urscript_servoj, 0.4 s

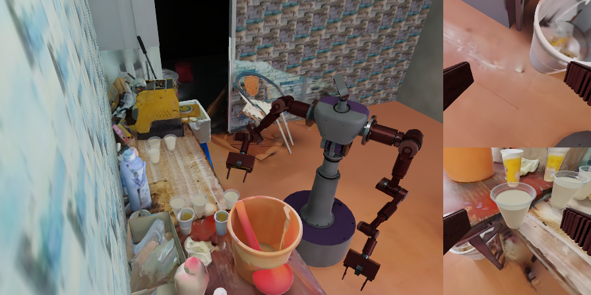R joints 116 -56 -82 -114 52 58 -12, 592 -357 129, 85 32 -42, 36 -93 0, 92. L joints 74 89 -77 -82 9 46 -17, 522 393 -263, 58 -1 -81, -1 -100 1, 92. Base. Head -55 40. Camera 1664 387 1240, -65 -51 -56, -62 78 0
servoj([2.0161, -0.9789, -1.4322, -1.9963, 0.9021, 1.0209, -0.2136]) # right
rq_move(1) # right
servoj([1.3001, 1.5529, -1.3436, -1.4359, 0.1547, 0.7958, -0.2969]) # left
rq_move(0) # left
set_base([0.000, 0.000, 0.0000])
set_head([-0.9641, 0.7005])

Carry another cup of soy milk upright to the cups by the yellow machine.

servoj([2.0347, -0.9928, -1.4528, -1.9754, 0.8916, 1.0162, -0.2178]) # right
set_head([-0.9626, 0.6992])
